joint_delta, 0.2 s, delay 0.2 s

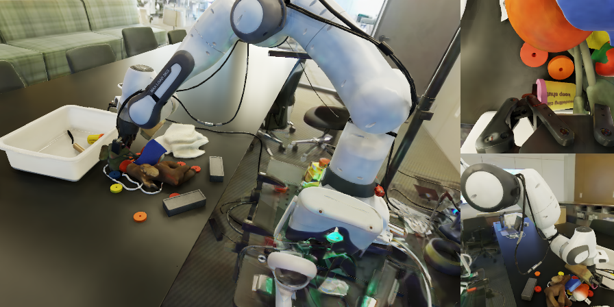R joints -17 58 11 -90 -13 162 -8, 734 -77 24, 26 4 -97, -12 99 1, 59. Camera 182 641 604, 17 -83 -52, -95 -28 14

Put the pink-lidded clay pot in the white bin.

R498503501506499497499459
